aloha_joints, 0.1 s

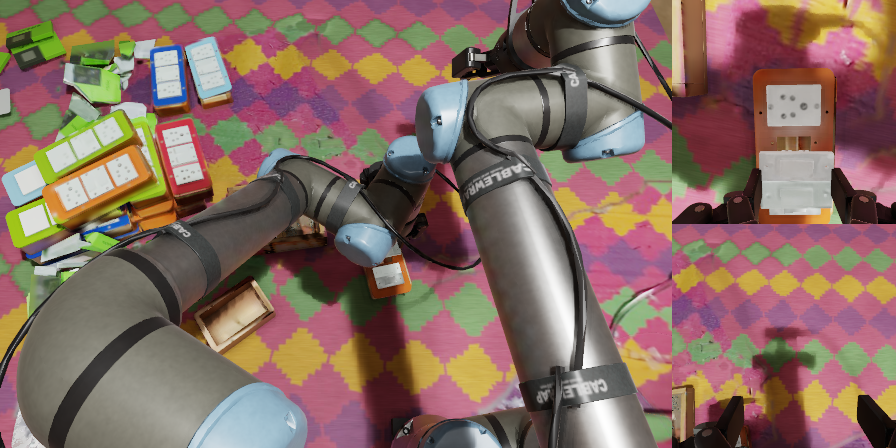R joints -80 -80 -100 -64 86 8, 548 -287 410, 47 0 -88, 2 -100 1, 88. L joints -120 -105 -110 -57 90 -44, 387 -150 100, 0 0 -100, 23 -97 0, 56. Camera 25 -36 974, 42 -2 -91, 1 -100 2
[-2.098, -1.833, -1.914, -0.996, 1.566, -0.762, 0.64, -1.396, -1.397, -1.739, -1.114, 1.500, 0.138, 1.00]

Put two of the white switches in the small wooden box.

[-2.063, -1.782, -1.959, -1.027, 1.569, -0.622, 0.40, -1.396, -1.397, -1.739, -1.114, 1.500, 0.138, 1.00]
